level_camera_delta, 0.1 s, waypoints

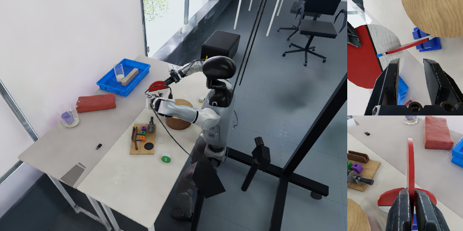R -49 785 1055, -85 46 -28, -30 2 95, 5. L -63 815 934, 14 61 78, -9 80 -60, 25. Camera 966, 1 70 71, 100 -1 0

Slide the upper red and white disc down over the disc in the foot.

R501514501498501497495 L499500500500501500501
